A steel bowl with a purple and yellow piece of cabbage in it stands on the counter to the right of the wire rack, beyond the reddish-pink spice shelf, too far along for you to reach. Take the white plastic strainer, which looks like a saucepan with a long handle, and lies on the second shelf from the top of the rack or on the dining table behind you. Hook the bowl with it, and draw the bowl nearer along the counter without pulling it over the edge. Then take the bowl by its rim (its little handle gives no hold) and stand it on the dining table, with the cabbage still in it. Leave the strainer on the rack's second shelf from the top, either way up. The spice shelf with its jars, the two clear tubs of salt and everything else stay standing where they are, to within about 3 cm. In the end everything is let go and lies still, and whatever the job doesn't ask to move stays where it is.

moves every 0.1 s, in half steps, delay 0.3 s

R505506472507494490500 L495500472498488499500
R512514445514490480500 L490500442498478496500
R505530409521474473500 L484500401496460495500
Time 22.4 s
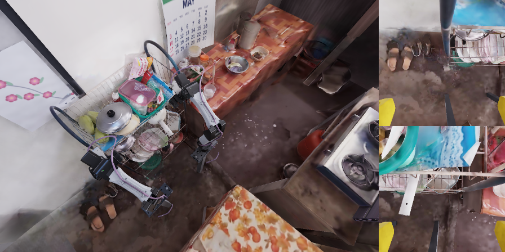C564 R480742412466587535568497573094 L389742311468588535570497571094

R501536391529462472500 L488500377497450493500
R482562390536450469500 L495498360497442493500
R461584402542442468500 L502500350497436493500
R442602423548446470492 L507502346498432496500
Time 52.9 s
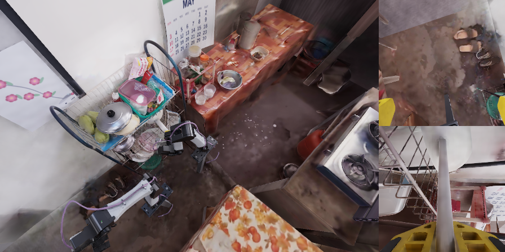C564 R456812388470519594499402519012 L391742228457588480452497588094

R525510510505502493490
R525508510506502492490
R526508508505504489490
R529510508505504486490
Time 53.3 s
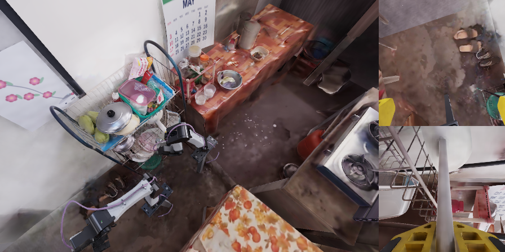C564 R456814388470518594501402519012 L391742228457588480452497588094

R529510508505504486490
R524508507504502491490
R520506507503502492490
R512504504
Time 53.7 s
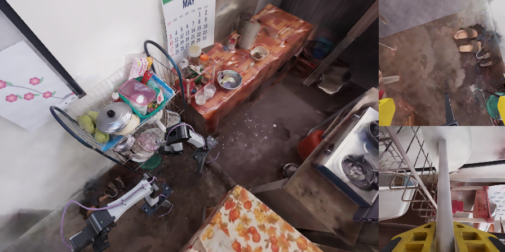C564 R457814389470518594500402519012 L391742228457588480452497588094

hold
hold
hold
hold
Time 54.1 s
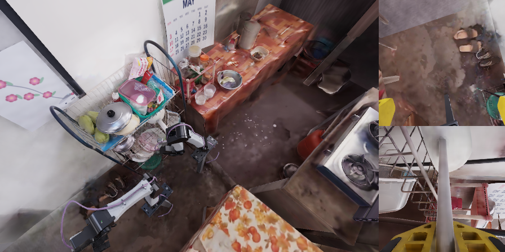C564 R459815390472517594497402517012 L391742228457588480452497588094

R498500499500500500538
R498500499500500500538
R498502499498500499527
R497504498
R497504498
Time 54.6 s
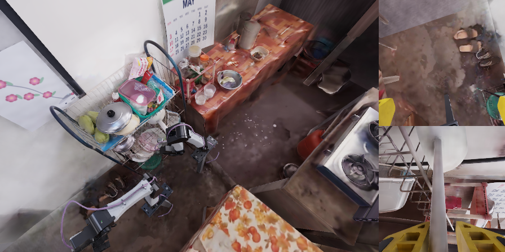C564 R460814390473516595498401516048 L391742228457588480452497588094

R494502498
R492502497
R497504490
R504508483496496499500
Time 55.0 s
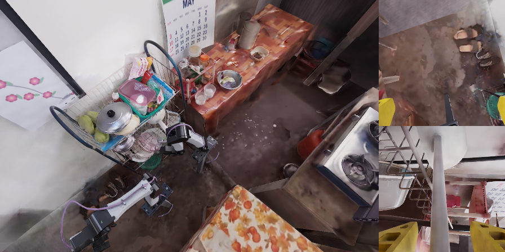C564 R460815390473516595496401516048 L391742228457588480452497588094

R507506480496494499500
R506504475497492498500
R506502477498494499500
R509502477498494499500
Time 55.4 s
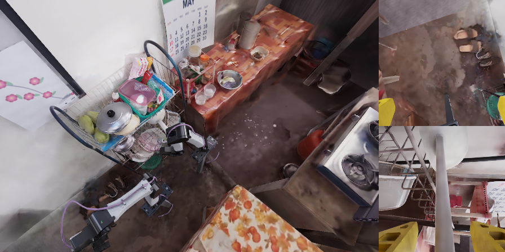C564 R460815388472517595496402517048 L391742228457588480452497588094

R513498478500494497500
R518496474500494497500
R522486469502492497500
R527478465504490498500
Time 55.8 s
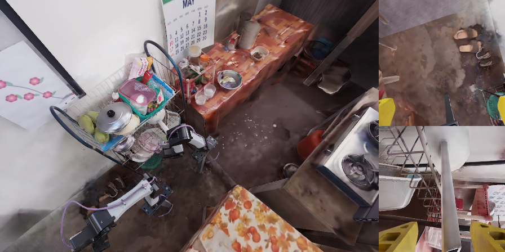C564 R461816384469519593495402518048 L391742228457588480452497588094

R530466465504490498500
R529454466502492497500
R523428482494500501500
R521406495485508504500
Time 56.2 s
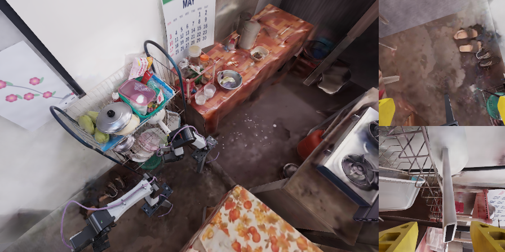C564 R462814378462520590495402520048 L391742228457588480452497588094

R548400536477528501500
R572408568473542493500
R619448603472560478500
R647482615471570468500
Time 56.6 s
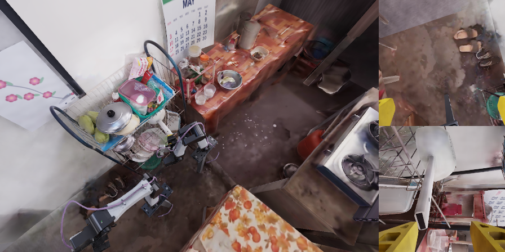C564 R461799374461524589507404528048 L391742228457588480452497588094

R664518605469582468500
R668536591464588475500
R665546567465592488500
R660548551467596499500
